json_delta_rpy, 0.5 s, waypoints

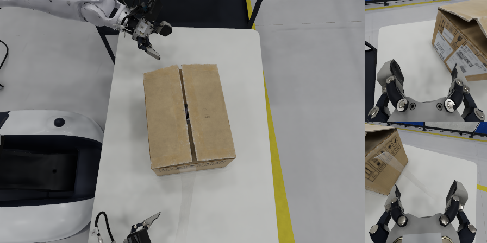R 444 -270 139, 88 34 -33, 35 -94 -2, 107. L 449 323 140, 85 -35 -39, -36 -93 5, 107. Camera 482 -195 813, 1 33 -94, 100 -4 0

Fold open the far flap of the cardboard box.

{"right": {"position": {"x": 80.8, "y": 82.8, "z": 18.3}, "rotation": {"roll": 8.6, "pitch": -1.4, "yaw": 16.5}}, "left": {"position": {"x": 84.7, "y": -18.2, "z": 12.3}, "rotation": {"roll": -8.3, "pitch": 4.7, "yaw": -16.6}}}
